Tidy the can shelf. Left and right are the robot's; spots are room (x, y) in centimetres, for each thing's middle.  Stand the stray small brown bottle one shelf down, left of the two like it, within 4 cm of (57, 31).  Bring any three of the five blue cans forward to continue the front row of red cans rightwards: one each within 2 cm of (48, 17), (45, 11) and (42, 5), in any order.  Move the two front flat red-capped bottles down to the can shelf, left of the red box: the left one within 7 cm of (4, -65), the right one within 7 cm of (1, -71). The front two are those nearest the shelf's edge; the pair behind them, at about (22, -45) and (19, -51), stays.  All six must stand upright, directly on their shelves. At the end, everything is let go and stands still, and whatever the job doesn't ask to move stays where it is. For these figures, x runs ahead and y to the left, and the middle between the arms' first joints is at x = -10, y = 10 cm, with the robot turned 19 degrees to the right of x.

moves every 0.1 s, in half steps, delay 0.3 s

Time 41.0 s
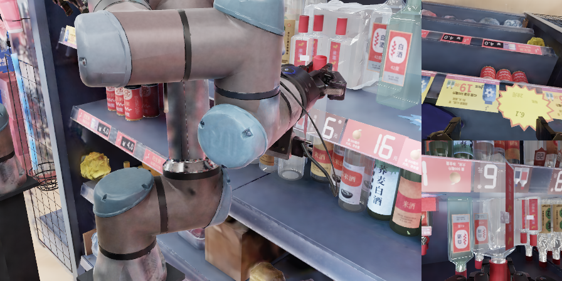C523 R545551436550497587413497550021 L398556623535587536426503567087

R527706471505466497490
R518666484504472498490
R514614493503482500490
R507568498501490498490
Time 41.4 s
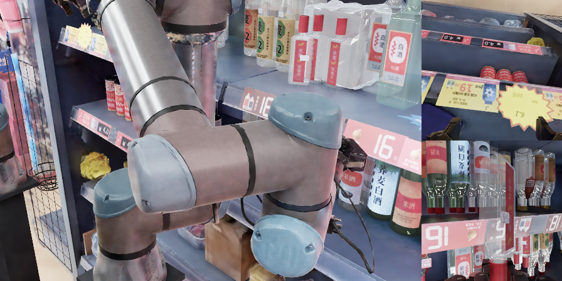C523 R549575428536495593407497536021 L398556623535587536426503567087

R503536500
R503518500
R500510500
R500504500
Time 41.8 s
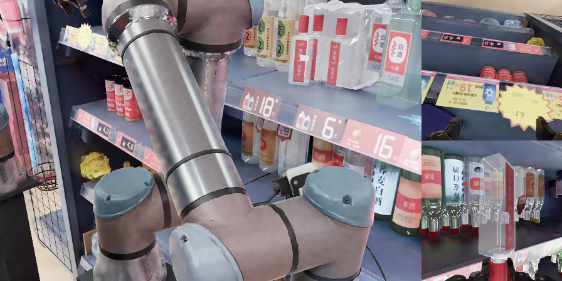C523 R551591426527493596404497527021 L398556623535587536426503567087

hold
hold
hold
hold
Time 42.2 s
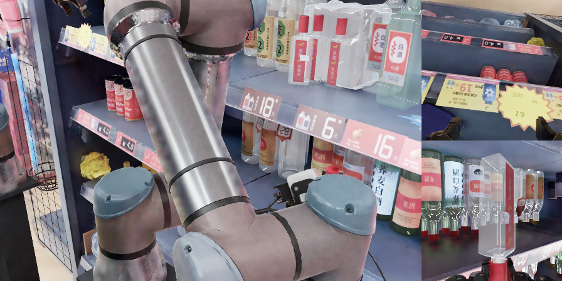C523 R551593426527493596404498527021 L398556623535587536426503567087

R519514505497502503490
R570546519489508507490
R637586539481516510490
R700614560474524510490
R674596554478520508490
R696594567479524503490
R690576572483524499490
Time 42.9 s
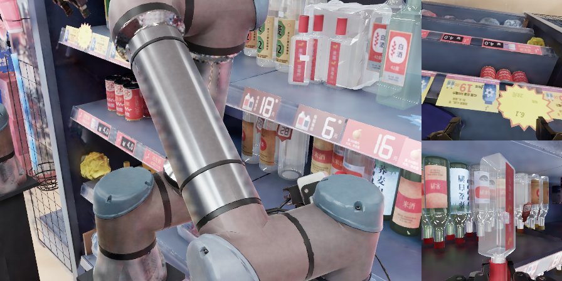C523 R558598428529497596404497529021 L398556623535587536426503567087

R667558568488522495490
R621538551493516496490
R576520534497510497490
R542510519
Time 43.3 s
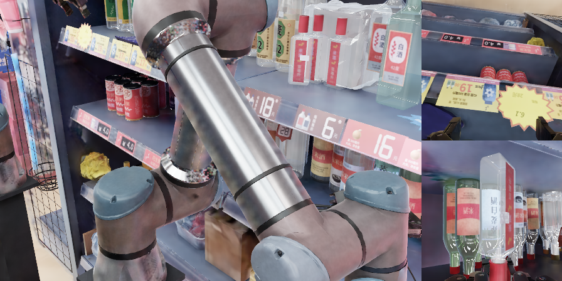C523 R581610436538507592408498538021 L398556623535587536426503567087

R521504509
R510502503
R506500499
hold
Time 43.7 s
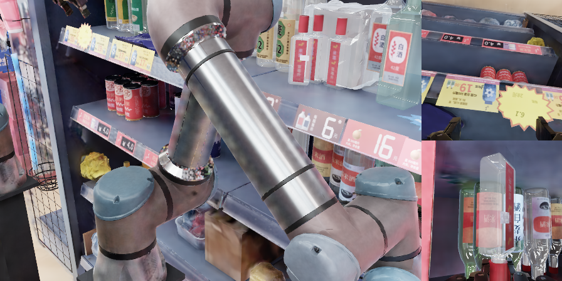C523 R593613441543509590410500543021 L398556623535587536426503567087

hold
hold
hold
hold
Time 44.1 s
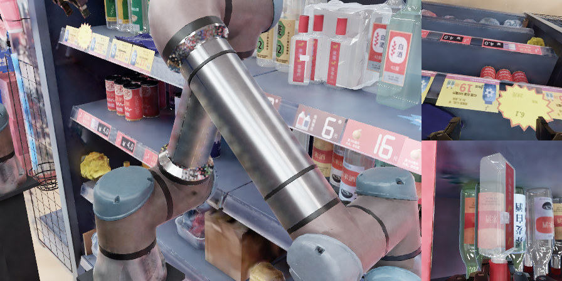C523 R594614441543509590410500544021 L398556623535587536426503567087

hold
R497508500
R497516500
R499520502
R499522502
R499518502500500500523
R499512502500500500523
R499508502500500500523
R499506502500500500523
R499504502500500500522
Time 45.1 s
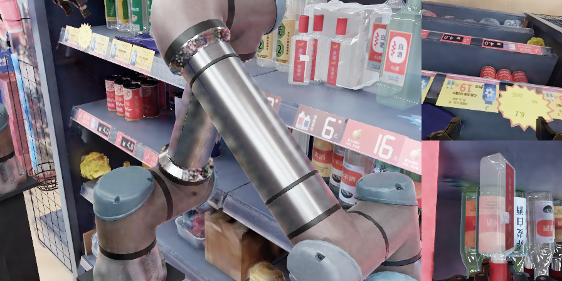C523 R594616441543509590410500544021 L398556623535587536426503567087

R499502502500500500507
hold
hold
hold
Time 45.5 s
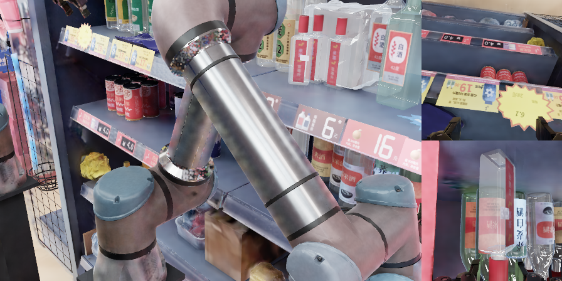C523 R594617441543509590410500544044 L398556623535587536426503567087

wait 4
R483474465
R465448429
R467450431
R472458443
R483474465
R491486482
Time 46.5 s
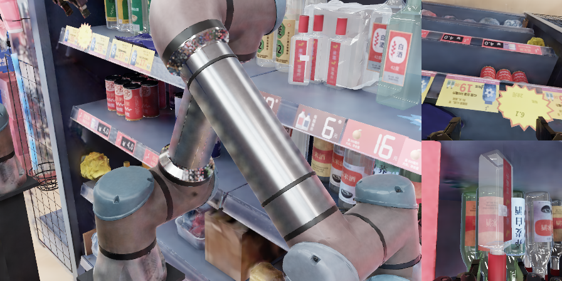C523 R592615438544509590410500544044 L398556623535587536426503567087

R496492492
R498496496
hold
hold
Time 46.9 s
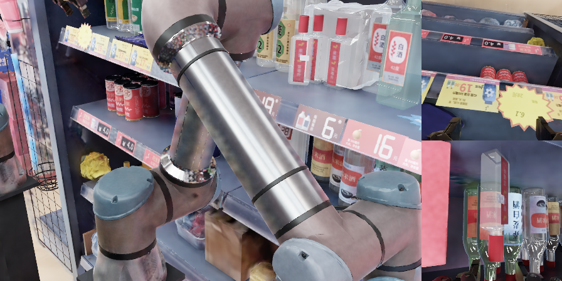C523 R589611433544509590410500544044 L398556623535587536426503567087

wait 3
R485492496
R445468488504502501500
R386432481510504501500
R325392482516506500500
R281358495521508497500
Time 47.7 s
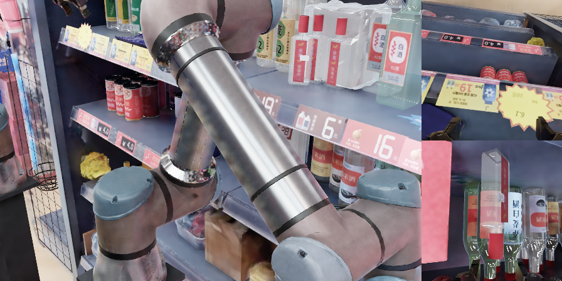C523 R589610432544509590410500544044 L398556623535587536426503567087

R318382503518506497500
R312370520522508492500
R323368535524508486500
R336370543524508484500
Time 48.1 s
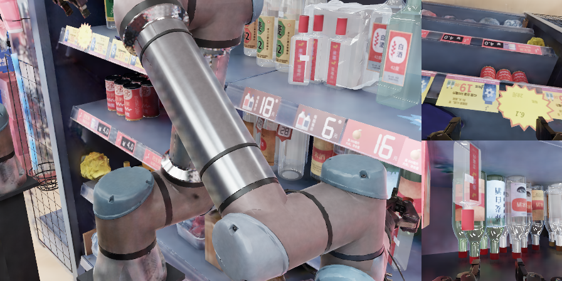C523 R571599429545505589411498546044 L398556623535587536426503567087

R368390543521508484500
R412424534515506489500
R448454522511504493500
R474476512505502497500
